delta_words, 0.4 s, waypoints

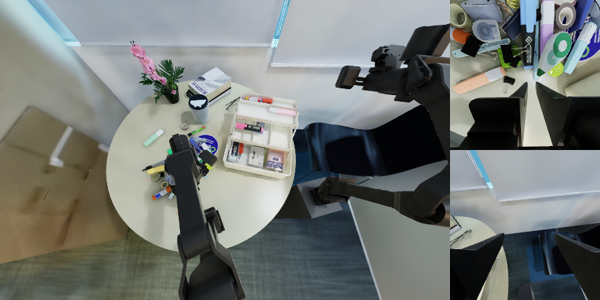R 454 366 433, 10 64 76, 99 2 -15, 86. L -99 588 152, 3 99 13, 60 -12 79, 14. Camera 652, 1 91 42, 100 -1 0

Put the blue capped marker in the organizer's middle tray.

R right 0 L left 39 up 1 away 33 tipnear 1 ccw 1 tipleft 6 open 9
